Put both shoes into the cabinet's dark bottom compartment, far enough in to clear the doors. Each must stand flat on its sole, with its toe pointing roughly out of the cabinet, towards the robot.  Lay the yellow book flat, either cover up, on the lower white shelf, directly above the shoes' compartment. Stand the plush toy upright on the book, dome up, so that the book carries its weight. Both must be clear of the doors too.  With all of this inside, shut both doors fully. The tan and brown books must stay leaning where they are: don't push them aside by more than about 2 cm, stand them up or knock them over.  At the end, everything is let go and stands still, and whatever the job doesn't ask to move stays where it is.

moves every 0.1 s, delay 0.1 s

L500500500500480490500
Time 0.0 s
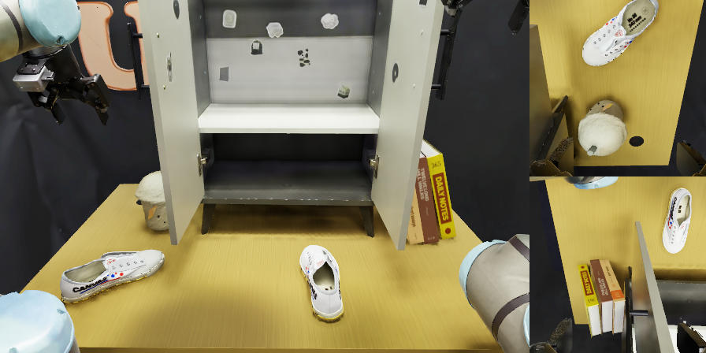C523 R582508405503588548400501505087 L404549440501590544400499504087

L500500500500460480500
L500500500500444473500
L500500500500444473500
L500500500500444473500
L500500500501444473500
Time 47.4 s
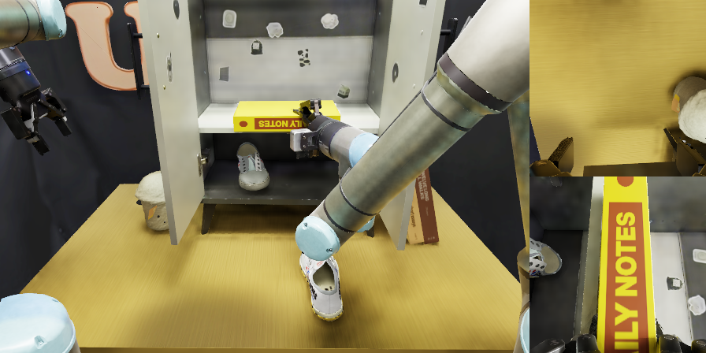C523 R518559481463500593500400500039 L386563443534594508505490599087

hold
R500502499500500500540
R500504500500500500540
R500504494500500500540
R499503488500500499540
R499501484500500499527
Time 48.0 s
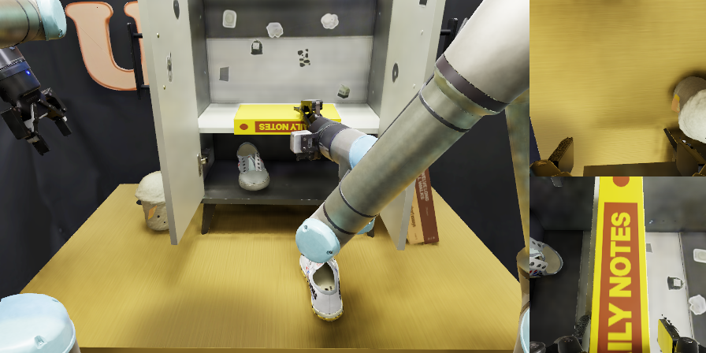C523 R518561480463500593500400500073 L386563443534594508505490599087

R499490475500500500515
R499480465
R480468471
R462464486
R466474505
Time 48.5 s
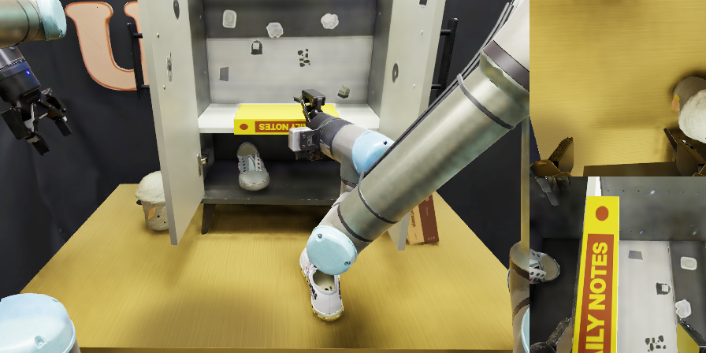C523 R511551469464500593500400500087 L386563443534594508505490599087

R485489511
R501500517
R500501517
R500501517
R500501517
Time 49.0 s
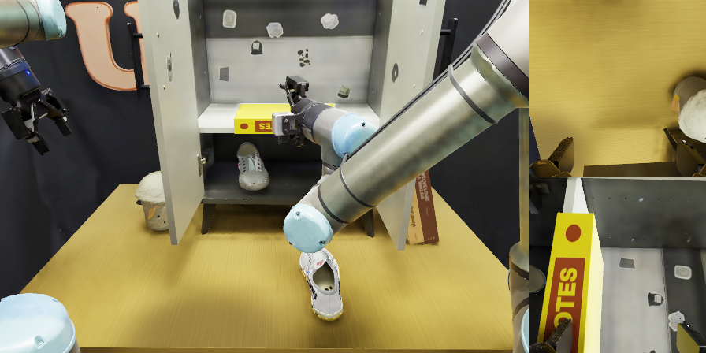C523 R508548475463500593500400500087 L386563443534594508505490599087

R500501517
R501501515
R500501515
R500501516
R500501517
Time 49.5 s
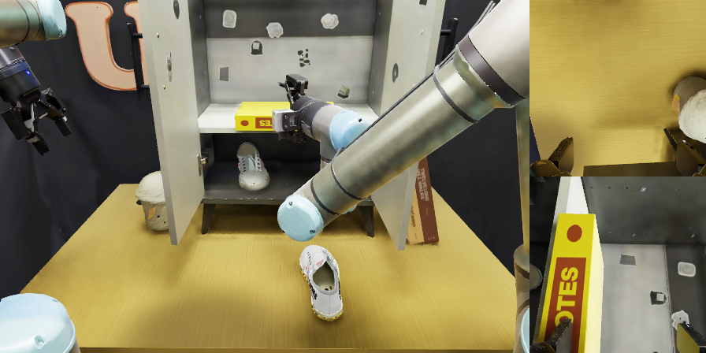C523 R508548482463500593500400500087 L386563443534594508505490599087

R501501517
R501501517
R500501518
R500501518
R500501515
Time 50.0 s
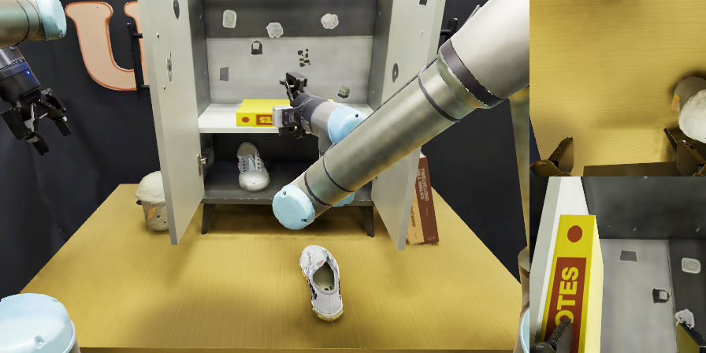C523 R509548490463500593500400500087 L386563443534594508505490599087

R500489490
R499477465
R499465447
R499465447
R499477467
